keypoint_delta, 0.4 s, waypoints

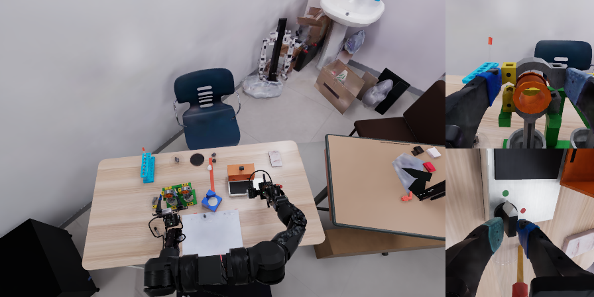R 178 1199 434, -12 91 40, -13 -42 90, 13. L -292 1096 378, -20 -26 94, 98 0 21, 58. Camera 1251, -2 87 50, 100 2 0

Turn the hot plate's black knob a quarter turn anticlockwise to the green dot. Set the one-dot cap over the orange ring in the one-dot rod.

R502501499500493514503504491 L499506500463501491542500508
